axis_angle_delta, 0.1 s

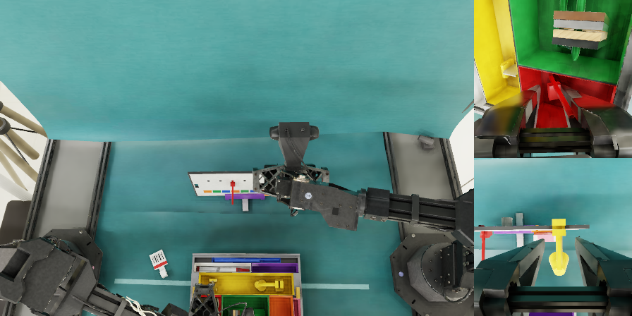R 183 -94 241, 54 0 -84, 1 -100 0, 32. L -79 90 26, 41 0 -91, -91 -1 -41, 20. Camera -147 -4 1031, 42 3 -91, 2 -100 -2

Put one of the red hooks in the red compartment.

right position: 0.0 0.0 0.0; gripper: 3.2
left position: 0.0 0.0 0.0; gripper: 2.6
